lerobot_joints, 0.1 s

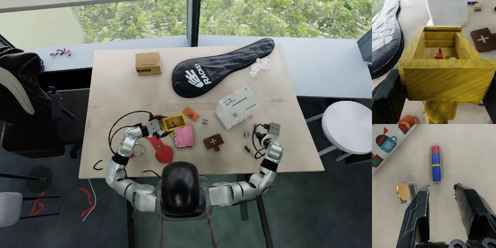R joints -17 -63 -27 20 42 73 24, 271 -398 56, 62 1 -78, -26 -94 -21, 26. L joints -42 57 -14 -13 -37 29 -49, 314 52 161, 33 -88 -35, -94 -27 -23, 62. Camera 3 -15 1039, 33 -2 -94, -6 -100 0
{"right_j1.pos": -16.8, "right_j2.pos": -62.7, "right_j3.pos": -26.8, "right_j4.pos": 19.5, "right_j5.pos": 42.4, "right_j6.pos": 73.0, "right_j7.pos": 24.5, "right_grip.pos": 32, "left_j1.pos": -41.8, "left_j2.pos": 57.0, "left_j3.pos": -14.4, "left_j4.pos": -13.4, "left_j5.pos": -37.2, "left_j6.pos": 29.3, "left_j7.pos": -49.4, "left_grip.pos": 76}

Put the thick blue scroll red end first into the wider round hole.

{"right_j1.pos": -17.2, "right_j2.pos": -62.7, "right_j3.pos": -26.1, "right_j4.pos": 20.2, "right_j5.pos": 42.1, "right_j6.pos": 72.3, "right_j7.pos": 24.7, "right_grip.pos": 34, "left_j1.pos": -41.8, "left_j2.pos": 57.0, "left_j3.pos": -14.4, "left_j4.pos": -13.4, "left_j5.pos": -37.2, "left_j6.pos": 29.3, "left_j7.pos": -49.4, "left_grip.pos": 26}
